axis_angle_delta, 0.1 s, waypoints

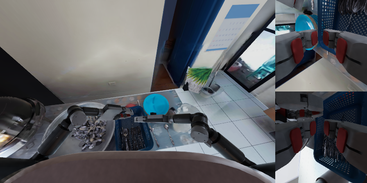R 365 6 243, 25 73 -64, 20 -68 -70, 27. L 430 55 208, 29 -67 -68, -16 67 -73, 22. Base. Head 0 50. Camera 78 0 936, 63 0 -77, 0 -100 0

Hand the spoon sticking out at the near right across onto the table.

right position: 0.0 -1.5 1.0; rotation: -0.61 0.53 -0.60 0.9; gripper: 3.0
left position: 0.0 0.2 -0.4; rotation: 0.92 0.37 -0.12 1.7; gripper: 6.2
base: 0.0 0.0 0.0
